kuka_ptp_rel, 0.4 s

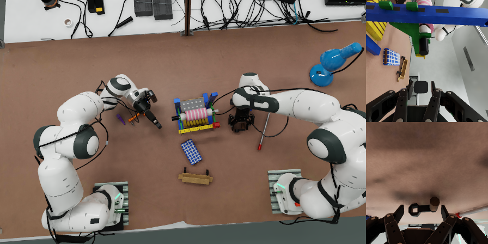R joints 14 38 12 -112 13 107 20, 337 -275 13, -72 2 -70, -4 -100 1, 84. L joints -4 50 -10 -95 -51 69 57, 371 190 167, -79 -60 6, 5 3 100, 45. Camera 237 72 1203, 14 -1 -99, -7 -100 0

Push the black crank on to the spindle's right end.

R: PTP_REL {A1 0.52, A2 -0.09, A3 -0.50, A4 0.00, A5 0.32, A6 -0.09, A7 -0.21}
R: GRIP(83.8)
L: GRIP(45.1)
